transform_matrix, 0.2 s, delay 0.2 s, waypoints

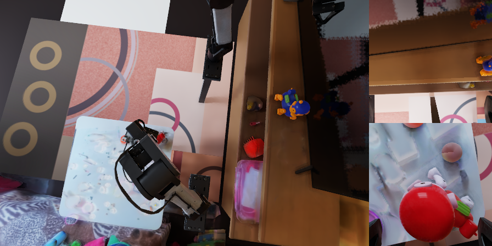R -266 -98 160, -23 6 -97, 23 97 0, 86. L 274 347 592, 46 -3 -89, -1 -100 3, 98. Camera -74 -136 1091, -2 16 -99, 99 13 0
right matrix: -0.945 0.229 -0.234 -0.266 0.222 0.973 0.056 -0.098 0.241 0.001 -0.971 0.160; gripper: 0.086
left matrix: 0.887 -0.012 0.462 0.274 0.003 -1.000 -0.031 0.347 0.462 0.029 -0.886 0.592; gripper: 0.098

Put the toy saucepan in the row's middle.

right matrix: -0.947 0.228 -0.228 -0.259 0.223 0.974 0.046 -0.148 0.233 -0.008 -0.972 0.190; gripper: 0.098
left matrix: 0.886 -0.012 0.463 0.274 0.002 -1.000 -0.031 0.347 0.463 0.029 -0.886 0.592
